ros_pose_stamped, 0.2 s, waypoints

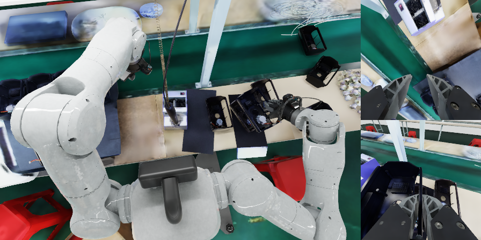R 313 -466 216, 71 23 -67, 32 -95 1, 6. L 493 103 309, 19 10 -98, -80 59 -10, 33. Camera 36 -24 965, 32 -5 -95, -14 -99 0
right_pose: {position: {x: 0.3131, y: -0.4655, z: 0.2156}, orientation: {x: -0.901, y: -0.149, z: -0.403, w: 0.064}}
right_gripper: {position: 0.0062}
left_pose: {position: {x: 0.4932, y: 0.1032, z: 0.3090}, orientation: {x: -0.452, y: 0.885, z: 0.002, w: 0.110}}
left_gripper: {position: 0.0330}

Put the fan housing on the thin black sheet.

right_pose: {position: {x: 0.2811, y: -0.5306, z: 0.1978}, orientation: {x: -0.910, y: -0.098, z: -0.402, w: 0.041}}
right_gripper: {position: 0.0000}
left_pose: {position: {x: 0.4928, y: 0.1020, z: 0.3085}, orientation: {x: -0.452, y: 0.885, z: 0.001, w: 0.108}}
left_gripper: {position: 0.0333}
